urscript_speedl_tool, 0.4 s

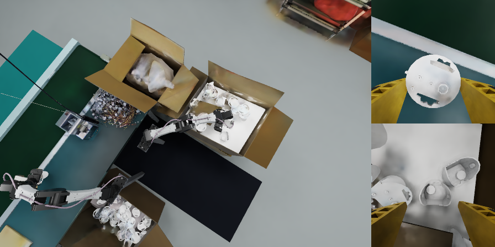R 297 1312 205, 36 93 -13, -40 3 -92, 93. L -1042 1179 -203, -40 91 11, 20 -3 98, 88. Camera 1267, 0 99 16, 100 0 0

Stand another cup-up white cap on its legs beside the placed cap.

speedl(in_tool([0.000, 0.000, 0.000, 0.00, 0.00, 0.00]), a=5) # right
rq_move(0) # right
speedl(in_tool([0.000, -0.002, 0.002, 0.00, -0.01, 0.01]), a=5) # left
rq_move(34) # left
